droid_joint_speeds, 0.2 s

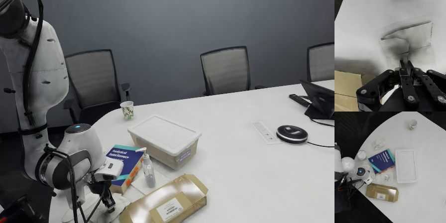R joints -1 43 -8 -146 -14 192 26, 381 -48 24, 1 -2 -100, 35 94 -2, 9. Camera 124 -536 636, 72 52 -45, 54 -84 -10

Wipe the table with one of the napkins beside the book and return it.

[0.04, 0.00, -0.02, 0.01, 0.02, -0.03, 0.03, 1.00]
